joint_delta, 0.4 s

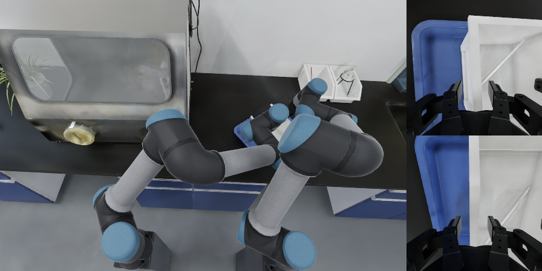R joints -204 -65 99 -128 -78 119, 640 -382 109, 14 16 -98, -61 79 4, 40. L joints -240 -49 78 -132 -74 -94, 560 -267 105, 34 -5 -94, 54 -81 24, 40. Camera -98 38 1069, 53 0 -85, 4 -100 2

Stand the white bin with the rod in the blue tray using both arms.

R492467482551501492499 L492463507535502492501
